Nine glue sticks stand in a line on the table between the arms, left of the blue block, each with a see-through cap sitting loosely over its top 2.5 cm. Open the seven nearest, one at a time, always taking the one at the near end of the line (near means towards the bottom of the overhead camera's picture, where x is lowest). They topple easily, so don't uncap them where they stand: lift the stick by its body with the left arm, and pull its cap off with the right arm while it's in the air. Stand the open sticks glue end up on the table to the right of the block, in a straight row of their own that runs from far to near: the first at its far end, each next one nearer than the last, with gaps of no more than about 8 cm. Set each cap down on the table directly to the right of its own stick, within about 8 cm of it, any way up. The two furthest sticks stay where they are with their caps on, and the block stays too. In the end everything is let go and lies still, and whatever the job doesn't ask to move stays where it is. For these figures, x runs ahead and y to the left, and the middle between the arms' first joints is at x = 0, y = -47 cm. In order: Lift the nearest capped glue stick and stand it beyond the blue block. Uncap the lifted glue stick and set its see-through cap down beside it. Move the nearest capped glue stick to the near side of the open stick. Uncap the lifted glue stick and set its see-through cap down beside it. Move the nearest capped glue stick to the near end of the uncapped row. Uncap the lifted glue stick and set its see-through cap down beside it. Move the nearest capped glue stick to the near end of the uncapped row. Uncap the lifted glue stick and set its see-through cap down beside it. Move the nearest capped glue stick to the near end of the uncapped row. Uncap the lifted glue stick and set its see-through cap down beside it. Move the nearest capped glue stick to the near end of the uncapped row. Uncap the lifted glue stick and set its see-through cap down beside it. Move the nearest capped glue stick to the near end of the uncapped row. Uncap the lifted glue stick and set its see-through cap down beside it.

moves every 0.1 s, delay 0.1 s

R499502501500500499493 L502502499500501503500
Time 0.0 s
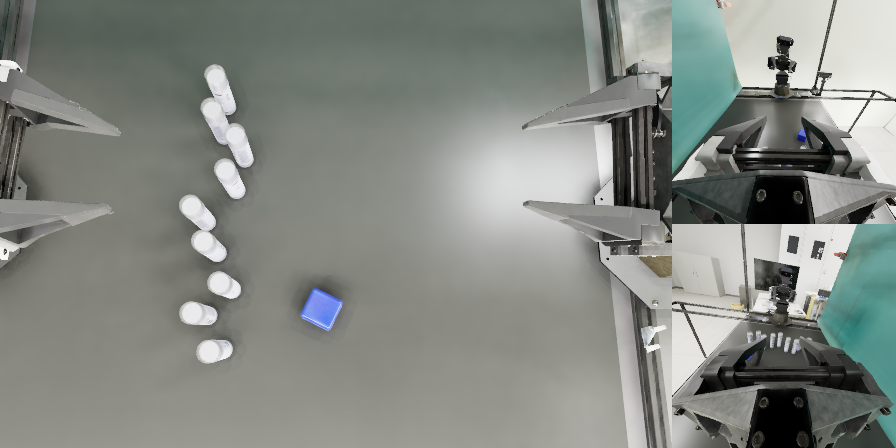C577 R543597283400503499499484599056 L457600282600508498498497400056

R499503502499501499493 L504504498501501505500
R498506505499502498500 L508505495502502510500
R497509506498502497500 L512503493502503513500
R496511508498503496500 L515504490502503517500
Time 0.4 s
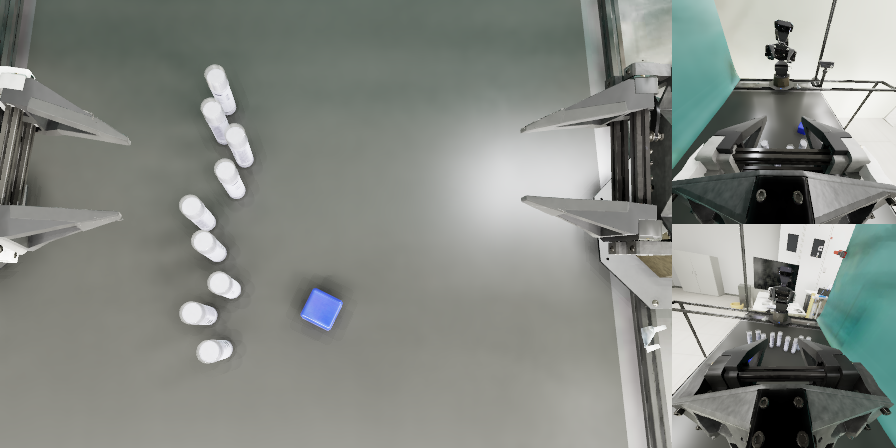C577 R543598284400505500500485599050 L458605281598522496496498400056

R495512510498504495500 L516504489502504518500
R494515511497504494500 L515505488502504519500
R494516512496504494500 L514504487502504519500
R494518514496505493500 L511504486501500514500
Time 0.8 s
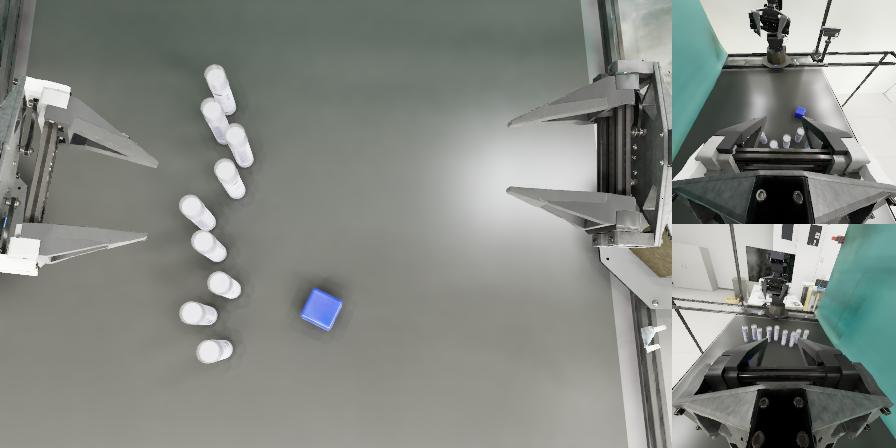C577 R541603287401511505503488599050 L463610277588547493493499400056

R496512510498503495500 L509500488501497507500
R495513510498504495500 L509500484502494504500
R494515512497504494500 L509502481503490502500
R495510509497503496500 L507498484504492499500
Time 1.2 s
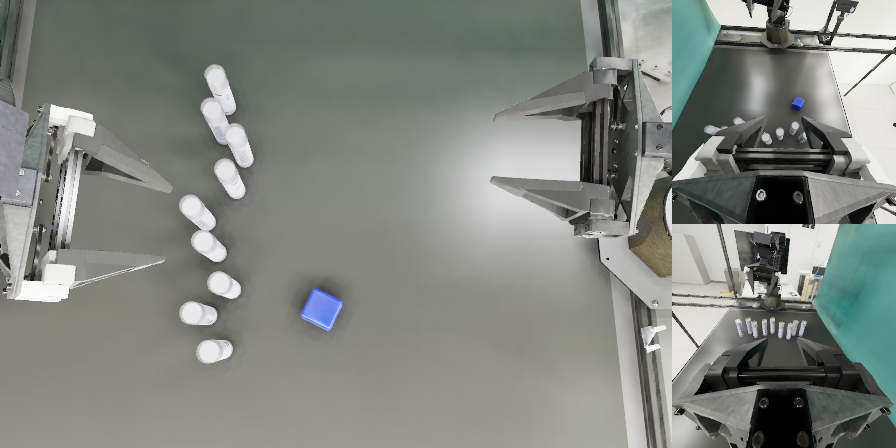C577 R540609291402519509507490599050 L464615272582557501505494400056

R495510510497504496500 L507496481505490497500
R494512511497504495500 L507499479503484497500
R492514514497505494500 L505503471503482498500
R492513516497506494500 L505503469503481498500
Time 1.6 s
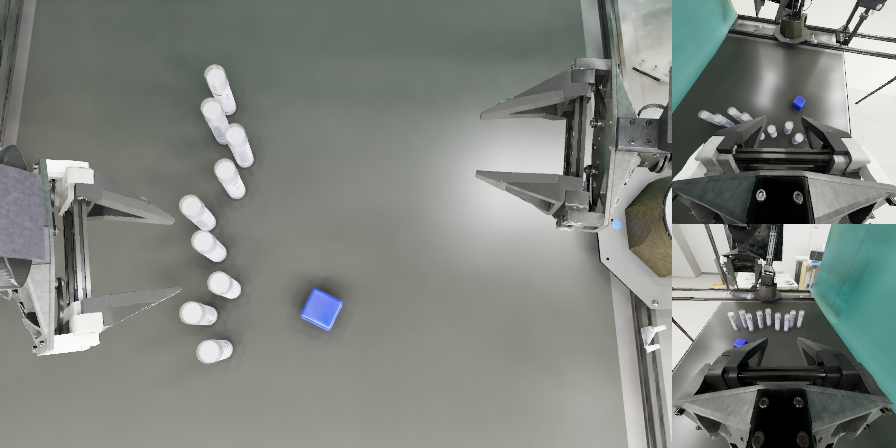C577 R538615295405527513511493599050 L465619264580558517523497403056

R491512516496506495500 L505502471502479498500
R490512515496506495500 L504503471501479499500
R490512516496506495500 L504504470500479499500
R490511515497505495500 L503505470499478499500
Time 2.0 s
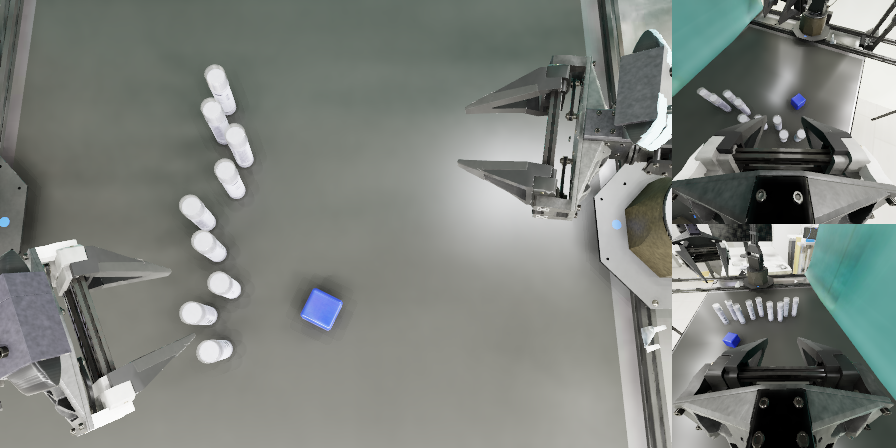C577 R536622300409537518518496598050 L466623254572558538547499412056

R490510516497505495500 L503505470498478499500
R491509516497506495500 L502505469498478499500
R491509515497505495500 L502505470498478499500
R491508513497505496500 L502505470498478499500
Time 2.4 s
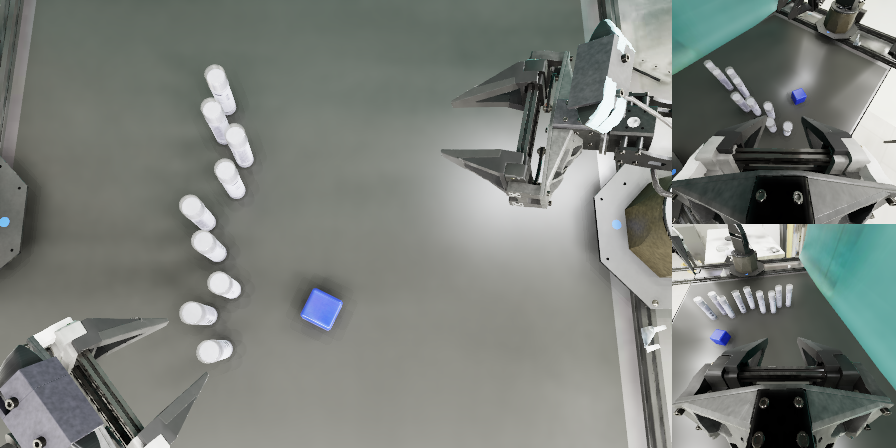C577 R534629304414546522523498597050 L467629243558559556569499428056

R492506512498504497500 L502505469498478499500
R492503510498504498500 L501506473498478499500
R493502510498503499500 L501507476498478499500
R494499508499503500500 L500509482497478499500
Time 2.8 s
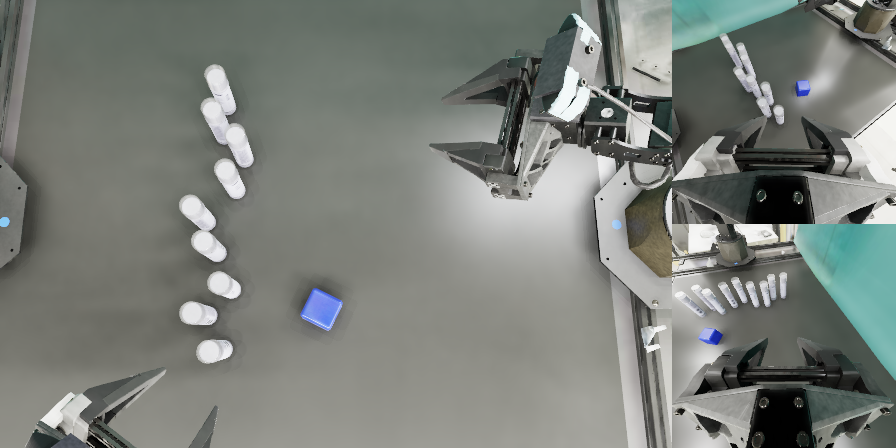C577 R533633307418552524527499596050 L467636233540560569586500449056

R495497507 L501510486497478499500
R495494504 L501512493497478500500
R495492503 L503511500498478500500
R495491502 L504504504498484499500
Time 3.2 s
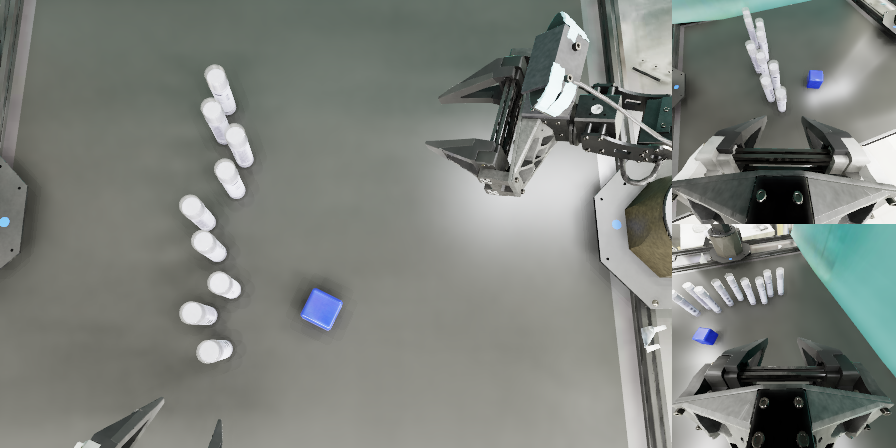C577 R533635309419553525529499596050 L466644229521562576596501472056

R495491502 L504500505498487498500
R495491502 L503498505498489498500
R495491502 L503498505498490498500
R496491502 L504496505498492498500
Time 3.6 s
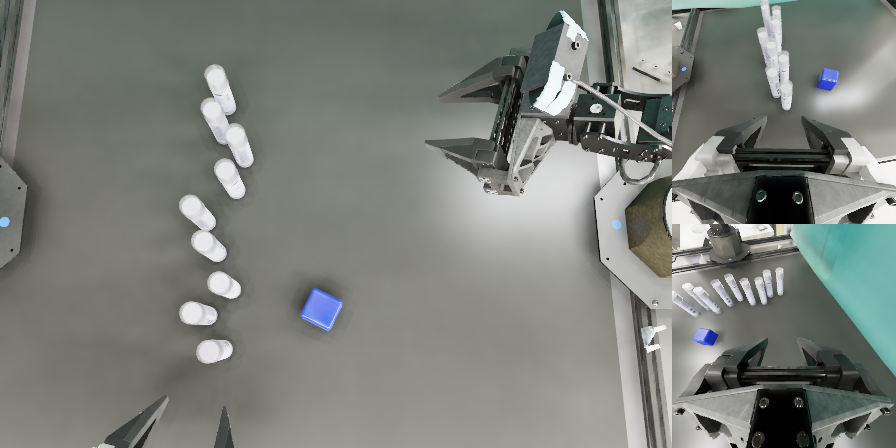C577 R533635309419553525529499596050 L466649230511562578599502485056

R496491502 L504495504498493498500
R496491502 L504494504498493498500
R496491502 L504494505498493498500
R496491502 L504494505498493497500
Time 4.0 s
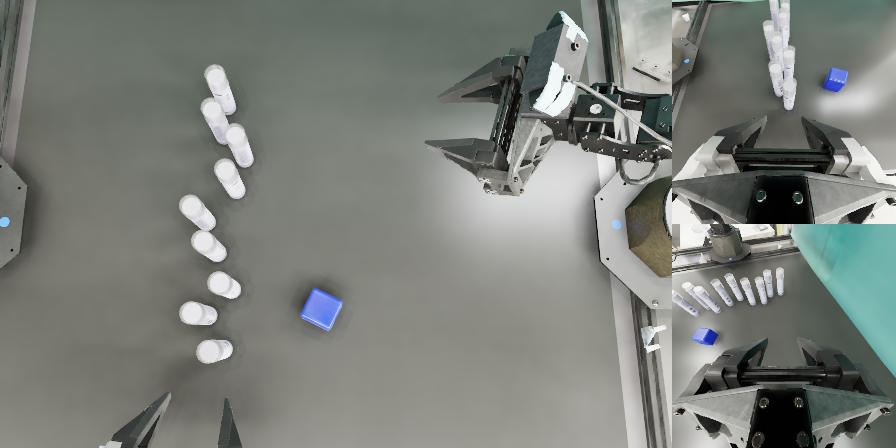C577 R533635309419553525529499596050 L466652231505562578600503491056

R496491502 L504491504498494497500
R496491502 L504489502498496497500
R496491502 L504487501498498498500
R497492502 L504486501499499498500
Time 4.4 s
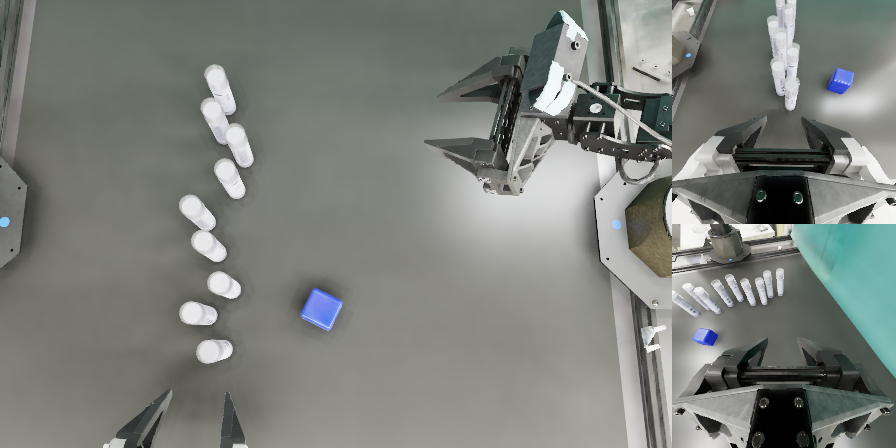C577 R532634309419553525529499596050 L465653232502562578600502495056

R498494501 L504486501499499497500
R499497500 L505486501498499497500
R499498500 L505486501498499497500
R499497500 L504486501499499498500
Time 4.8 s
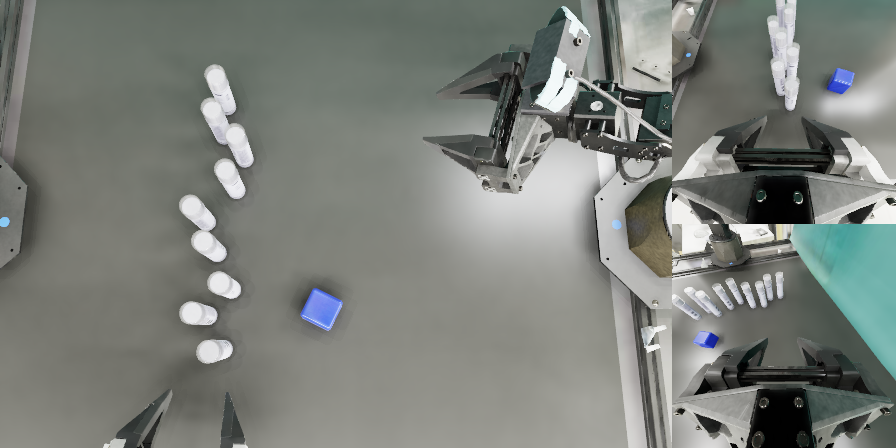C577 R532633309418552525529500596050 L466653232503563578600502495056

R499498500 L504486501499498498500
R499498500 L504486501499499497500
L505487501498499497500
L505486501498499497500
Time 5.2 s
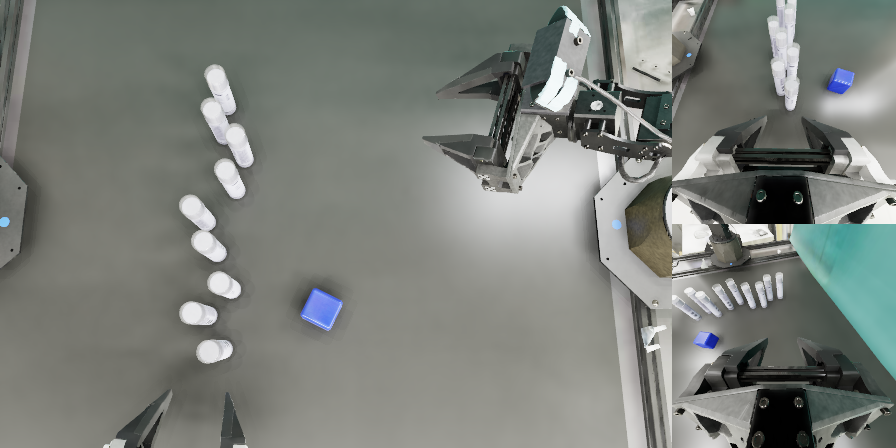C577 R532633309418552525529499596050 L466653232502562578600502495056

L504486501498499498500
L504486502499499498500
L504486501498499497500
L504486502499499498500
L506488509
L509490516499499498500
L512494525
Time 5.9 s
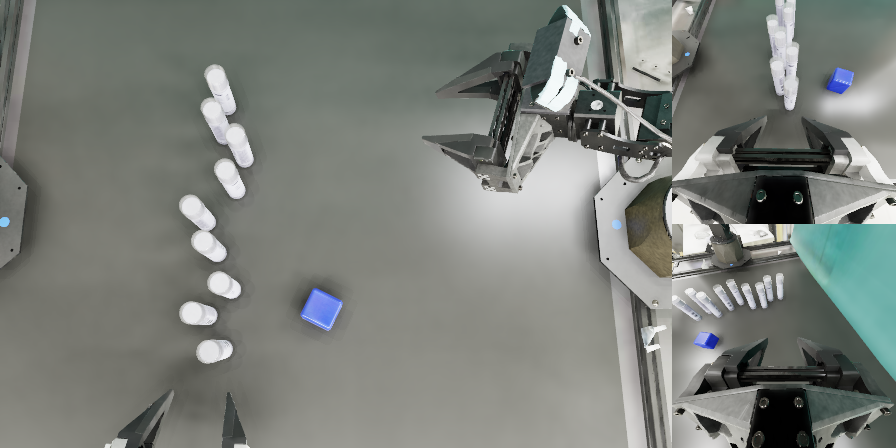C577 R531633309418551525529499596050 L466654233503563578600502495056

L514495532499498498500
L511493530498498497490
L509492525498499497490
L506491519498500496494
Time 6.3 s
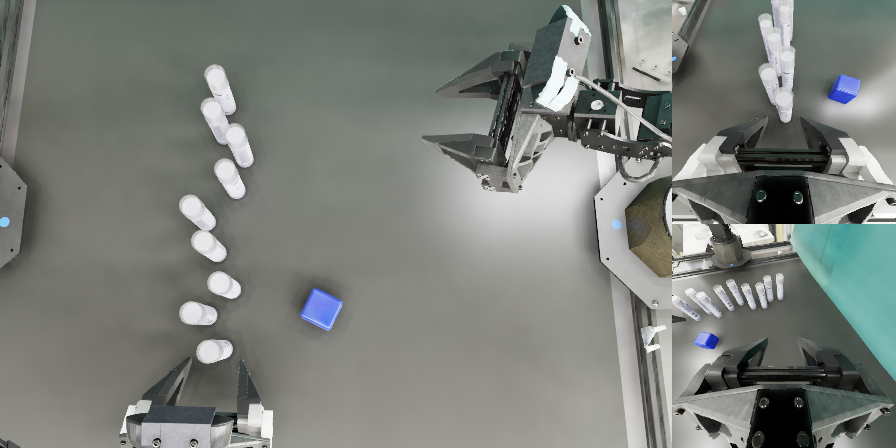C577 R531632309418551525529499596050 L469659243501562578600503496047

L504492516498500496500
L504488511498499496500
L504485507499499497500
L504482504499499497467
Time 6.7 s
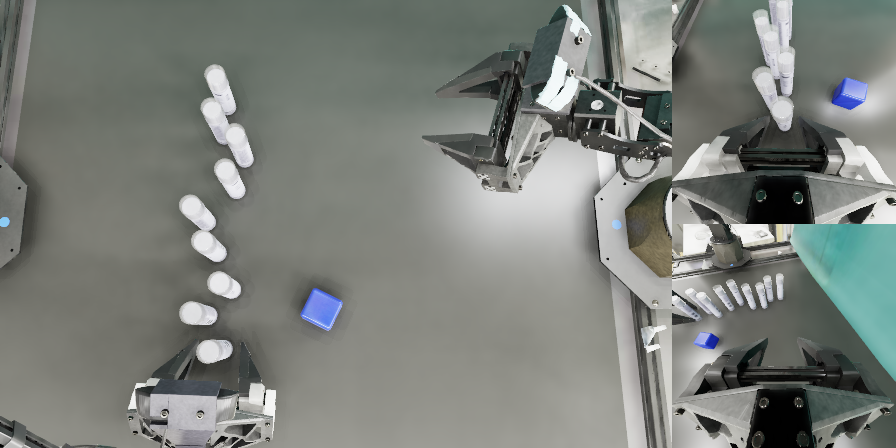C577 R531632309418551525529499596050 L469662246502562578600503495047

L504482503499499497467
L504482503498499497481
L504482503498499496493
L504482503499499496493
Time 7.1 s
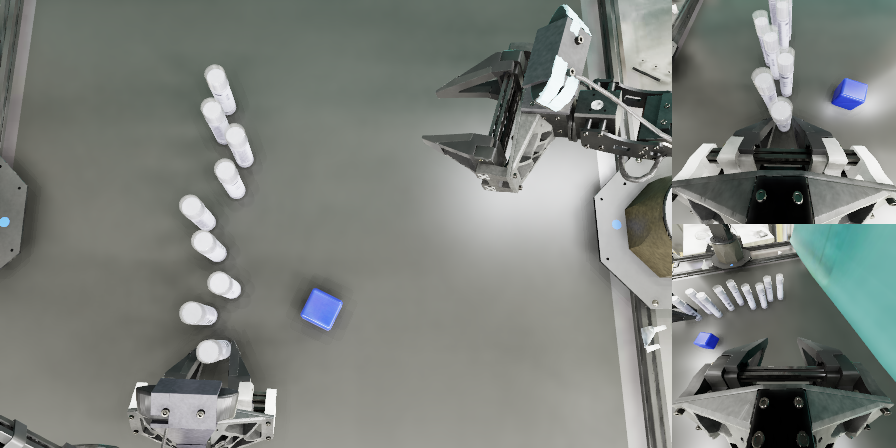C577 R531632309418551525529499596050 L469662246502563578600503495022

L504482503499499497493
L503468498499499497490
L503453493499498497490
L507438489498502496490
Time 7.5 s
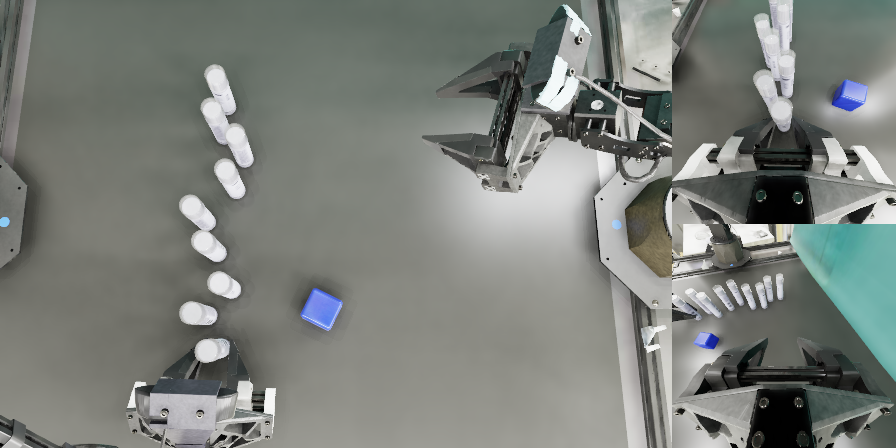C577 R531632309418551525529499596050 L469658246500561579600504496022

L510429488497506496490
L516437500497511495490
L522447514497515495490
L523458520497514495490
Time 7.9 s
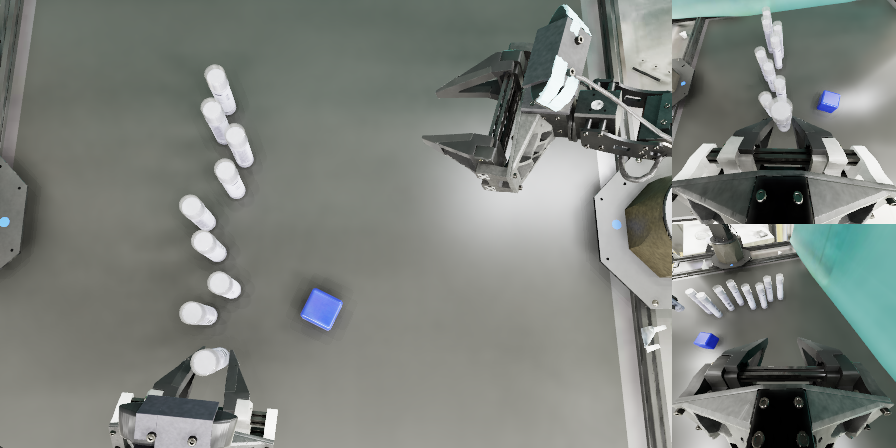C577 R531632309418551525529499596050 L473643244511563577598504483022

L524469530498511496490
L526477536499511496490
L527480540499511496490
L520481530499508496490
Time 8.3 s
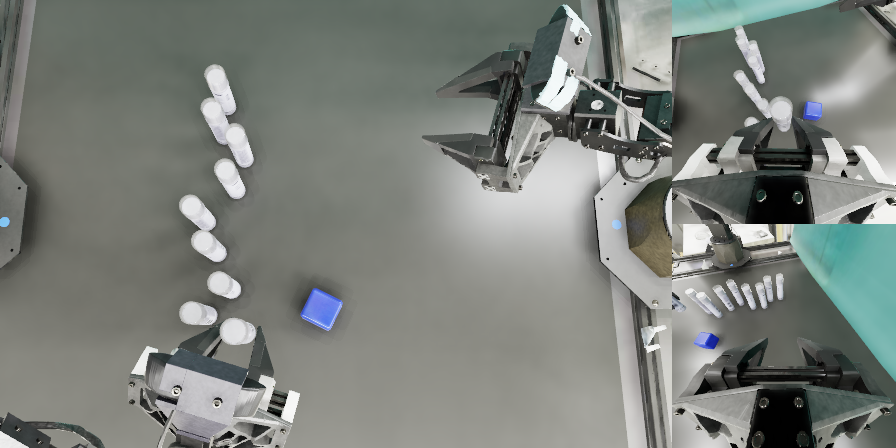C577 R531632309418551525529499596050 L482640254522564574595504468022

L519481529499508496490
L521481531499510496490
L525480538499511496490
L519480532499507496490
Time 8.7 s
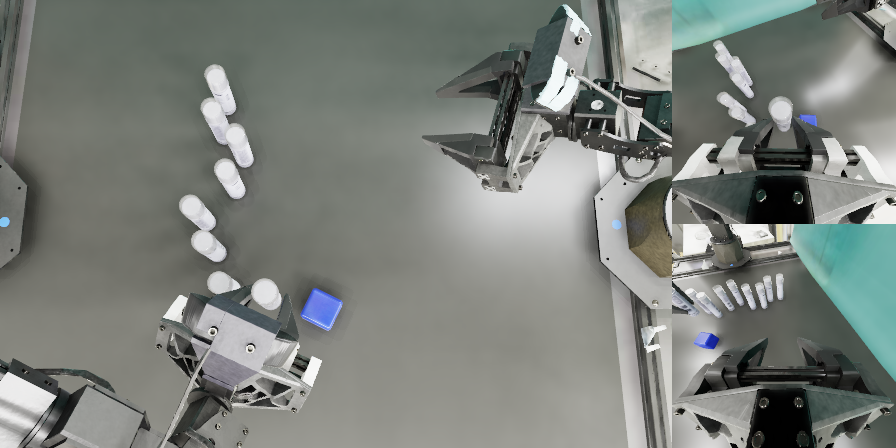C577 R531632309418551525529499596050 L489641264531564570590504456022

L519481531499508496490
L522480532499511496490
L526480537499512496490
L519479531500507495490
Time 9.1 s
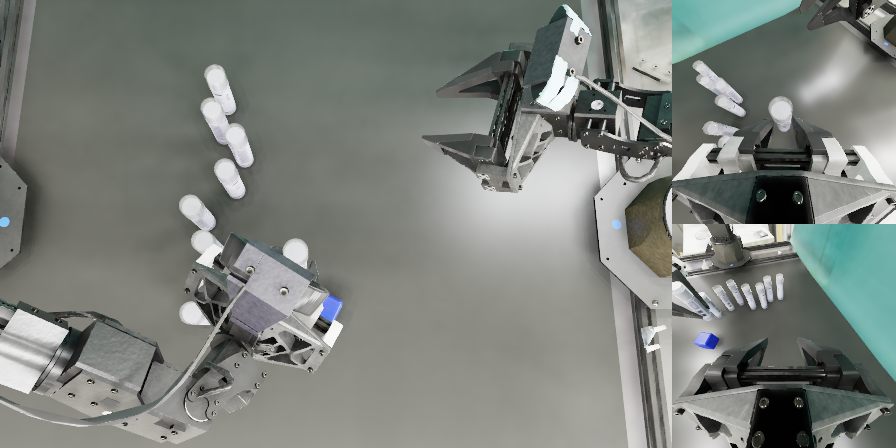C577 R531632309418551525529499596050 L496641273540566564583504445022

L518480530500508495490
L521480532500510496490
L525479537499512496490
L518479531500508496490
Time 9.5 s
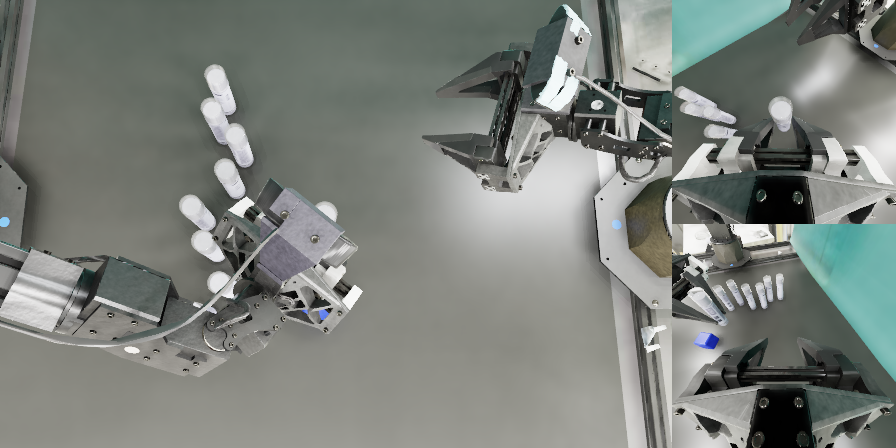C577 R531632309418551525529499596050 L503641283547566558576503435022

L518478531500508495490
L521478531500510495490
L525478536500512495490
L518478532500507495490
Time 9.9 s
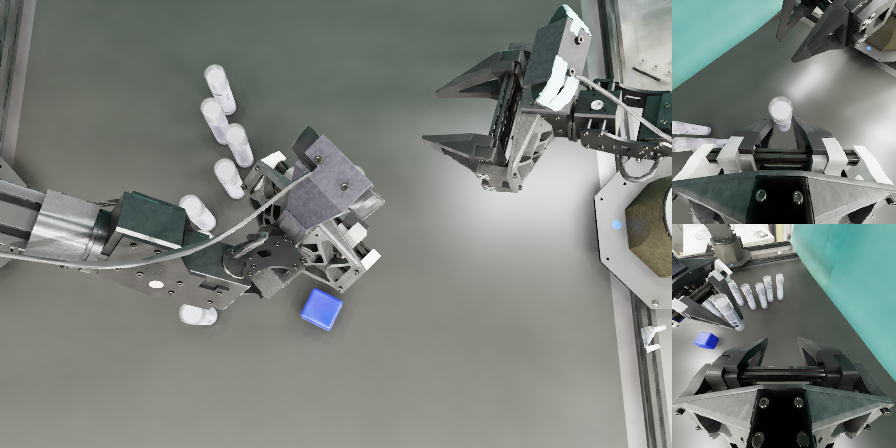C577 R531632309418551525529499596050 L510642292554567551567503426022

L519480531500508495490
L523483530501511495490
L527485534500513495490
L520485529500508496490
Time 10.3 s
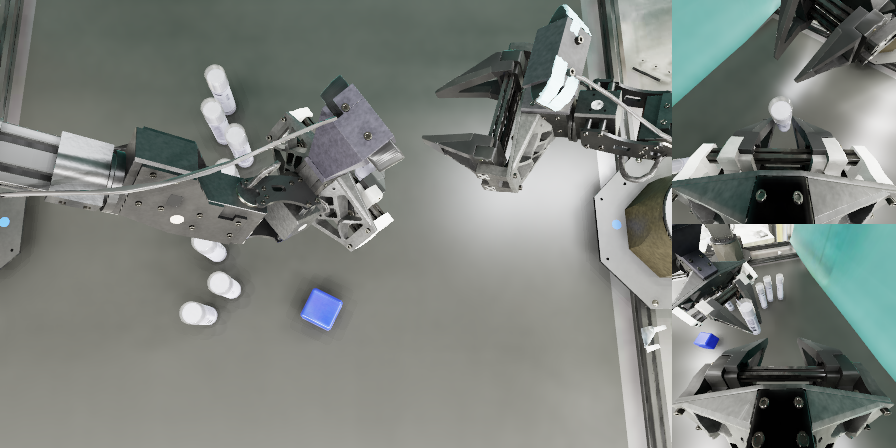C577 R531632309418551525529499596050 L516642302560567543556502417022

L517491524500506495490
L517495517500507495490
L516498514501508496490
L514494516501507496490
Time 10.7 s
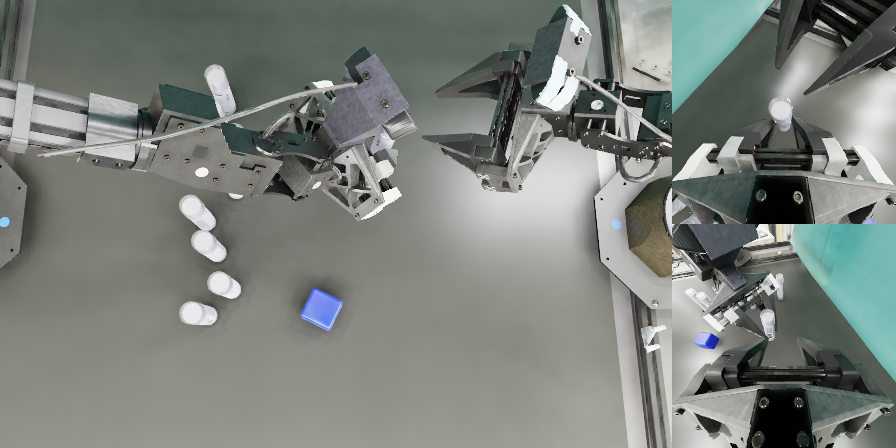C577 R531632309418551525529499596050 L520647307564568536549501413022

L513491515501505495490
L511486512501503495490
L510485510501502495490
L509485508501502495490
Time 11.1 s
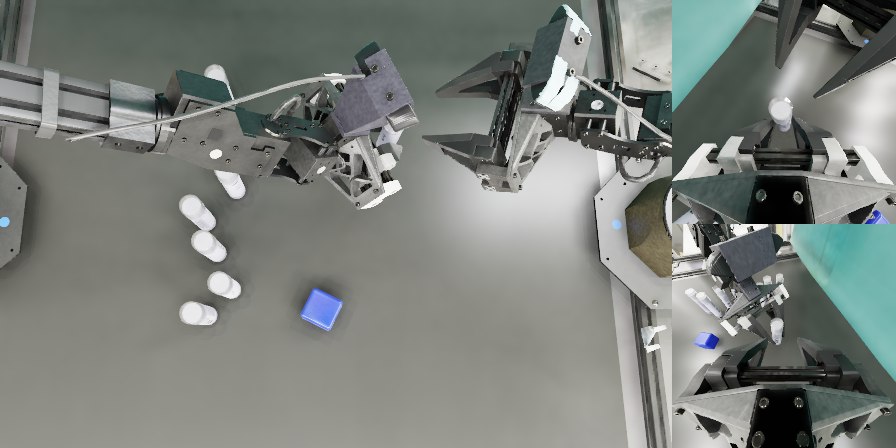C577 R531632309418551525529499596050 L522651310566568533544501410022

L509486509501502496490
L508486510501502496490
L508486510501502495490
L508485510501502495490
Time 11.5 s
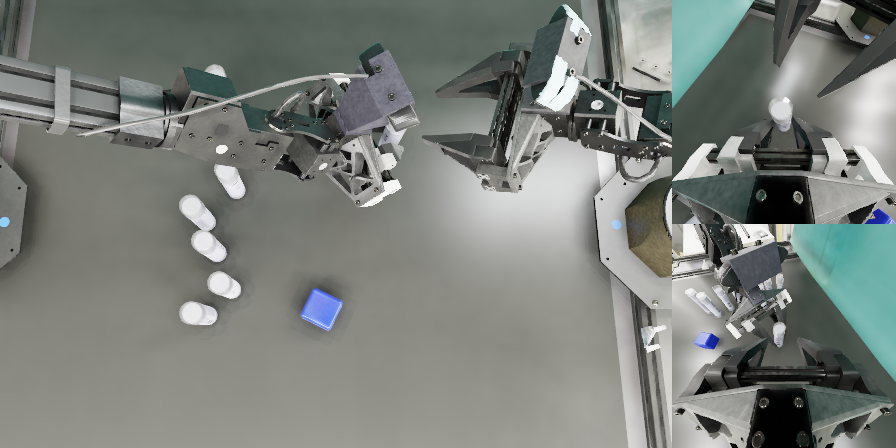C577 R531632309418551525529499596050 L523653311567568530540500409022

L507483508501501496490
L506481508501499496490
L506480507501499496490
L506479506502499495490
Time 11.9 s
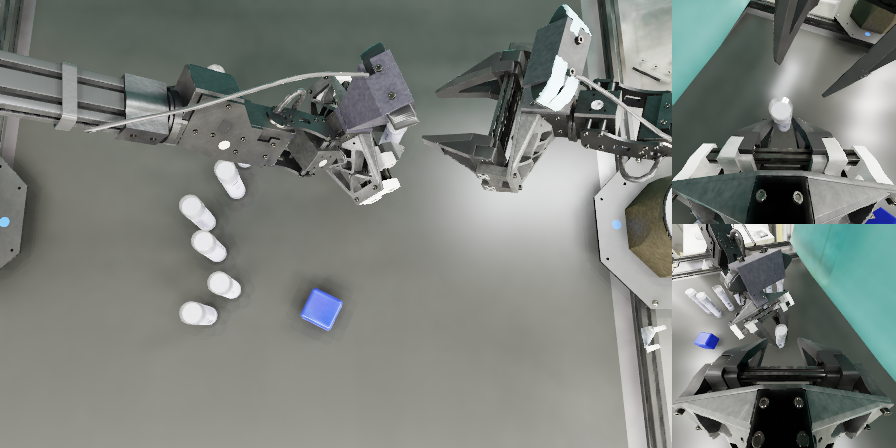C577 R531632309418551525529499596050 L523655311568568529539500408022

L506479506502499495490
L506479506502499496490
L506479505501500496490
L506479505501499496490
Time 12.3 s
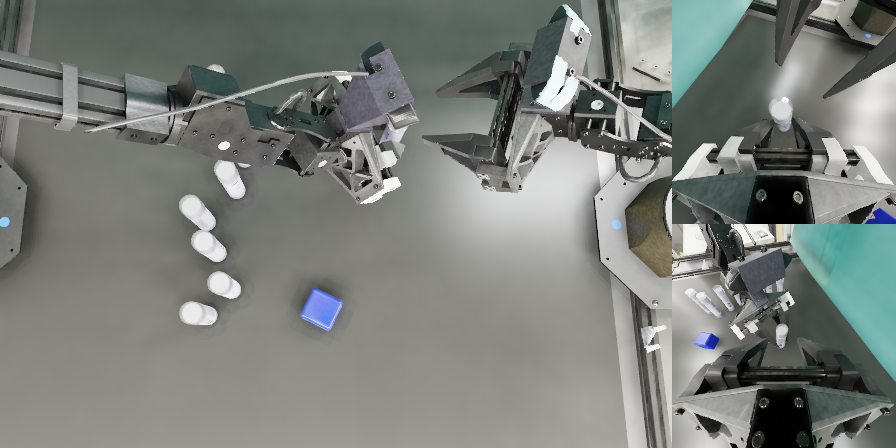C577 R531632309418551525529499596050 L523655312568567530539501408022

L506479505501499496490
L506479505501499496490
L506479505501499496490
L506479505501500496490
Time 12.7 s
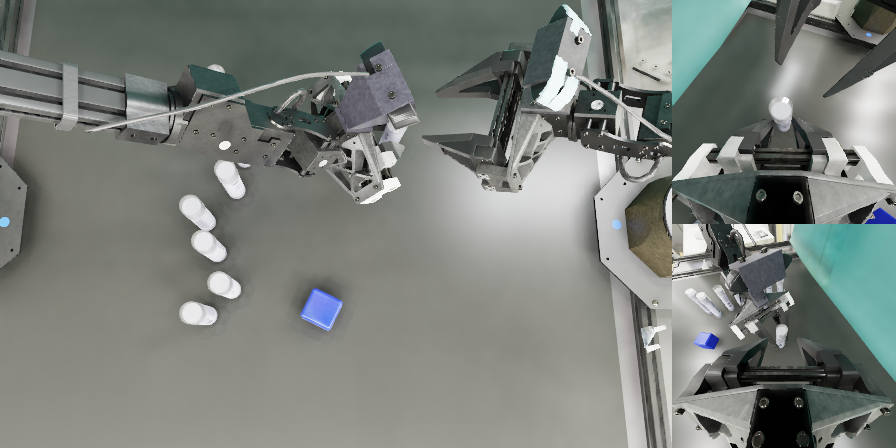C577 R531632309418551525529499596050 L523655312567568529540500408022

L506479505502500495490
L500500500500500500490
L500500500
L501494501
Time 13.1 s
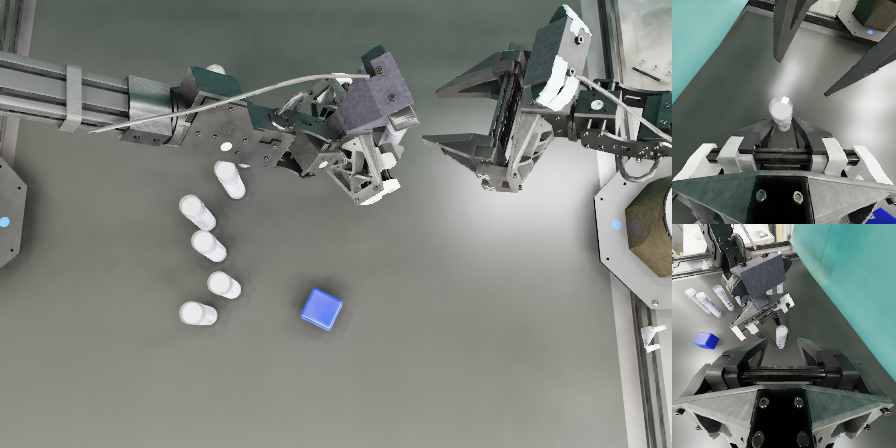C577 R531632309418551525529499596050 L522658311566569529539501408022

L503486502501500497490
L503484501501500497490
L503484502501500497490
L503484502501500497490
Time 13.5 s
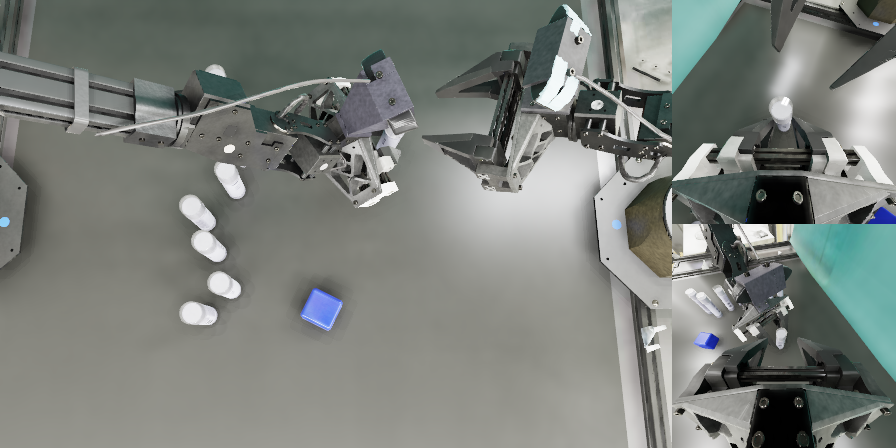C577 R531632309418551525529499596050 L522658311566570529540501408022

R502499500 L504471503501500495490
R503498499 L506458504502500494490
R505497499500501499500 L508447506502499492490
R506497500 L510440507502498491490
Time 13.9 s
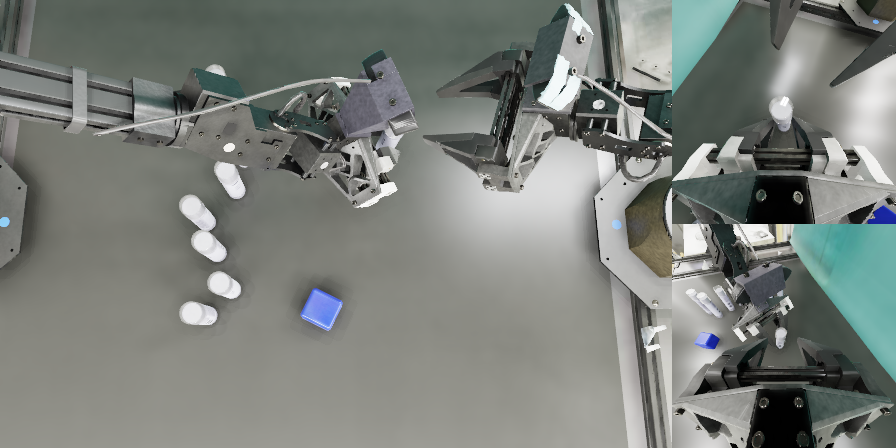C577 R532632309418551526530499596050 L522656311565570529539502408022

R505497498 L511440506502499490490
R503498499 L510449506502499491490
R503499498 L509458506502499491490
R504499498 L508462506502499491490
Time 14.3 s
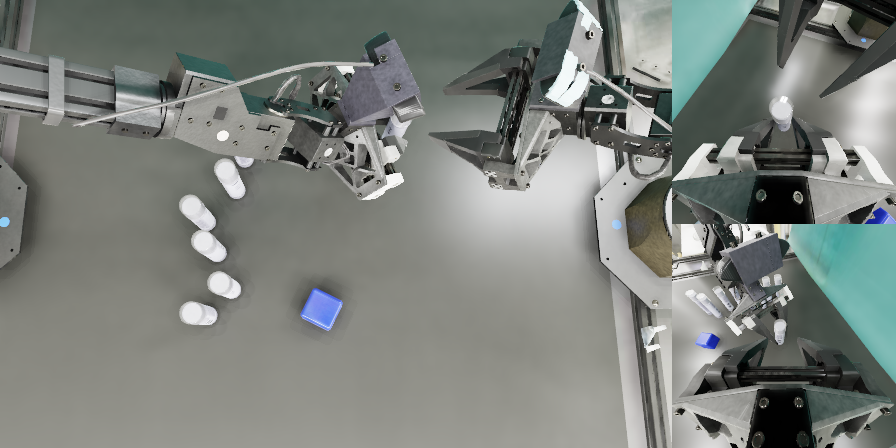C577 R533631309418552526530499595050 L523650312567568530539501408022

R504500499 L507468506502499492490
R503501499 L507474505502500493490
R503503500 L506477504502500494490
R503503499 L505480504501500494490
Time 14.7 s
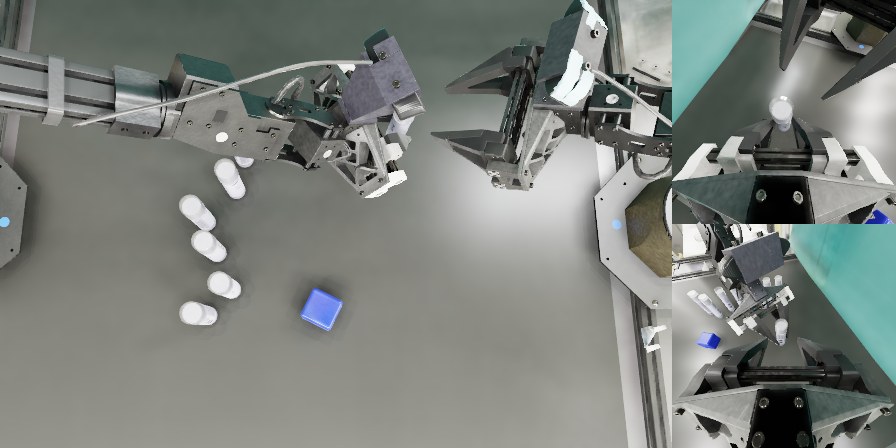C577 R533630309418551526530499595050 L524649312569565531540501408022

R503503499 L504483504501500495490
R503503499 L503488504501500496490
R502503499 L501492505
R502503499 L501493505
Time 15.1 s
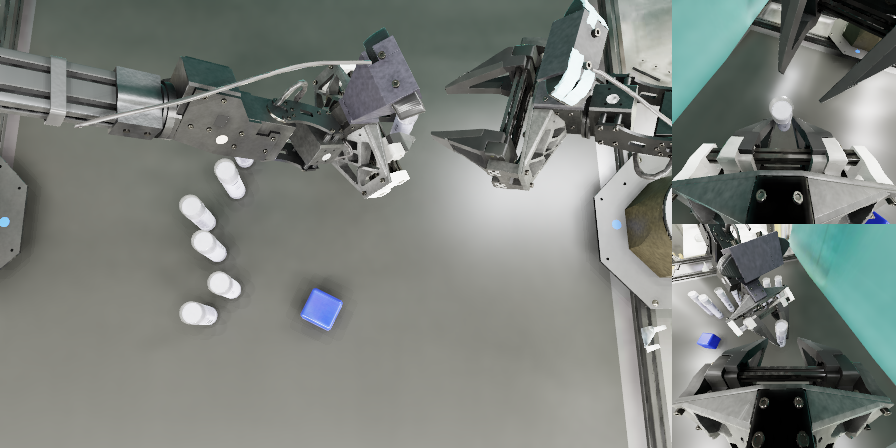C577 R533630309418551526530500595050 L525649312571564530540500408022

R502503499 L500491505
R502503499 L500488505
R502504499 L500486505
R502503499 L501485505
